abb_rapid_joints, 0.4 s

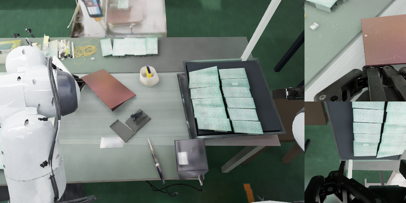R joints -6 -63 -4 -161 -2 127 -12, 350 -362 386, 48 -3 -88, -1 100 -4, 87. L joints -2 40 24 -112 -95 122 -42, 648 385 28, 51 -60 -62, -76 -65 0, 6. Camera 9 53 951, 49 0 -87, -1 -100 0
T_ROB_R: MoveAbsJ [-6.1,-63.1,-4.5,-161.0,-1.8,127.0,-11.7], vmax, fine, tool0;
T_ROB_R: g_MoveTo 87.2;
T_ROB_L: MoveAbsJ [-2.3,40.1,23.7,-112.2,-95.1,121.7,-42.2], vmax, fine, tool0;
T_ROB_L: g_MoveTo 6.5;

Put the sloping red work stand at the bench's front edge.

T_ROB_L: MoveAbsJ [-2.4,37.1,24.4,-113.0,-92.2,121.3,-44.5], vmax, fine, tool0;
T_ROB_L: g_MoveTo 0.0;
